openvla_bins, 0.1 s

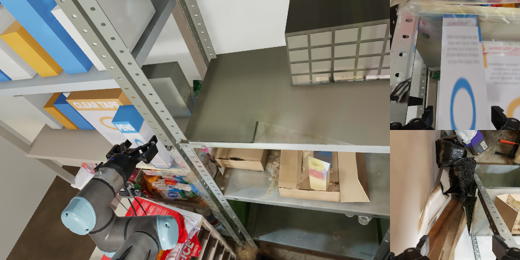R 555 105 337, 41 13 90, -91 0 41, 87. L -159 26 825, 32 -56 76, -91 3 41, 82. Camera 929, -35 -59 -73

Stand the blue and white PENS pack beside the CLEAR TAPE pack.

128 128 128 128 128 128 253 128 128 128 128 128 128 254
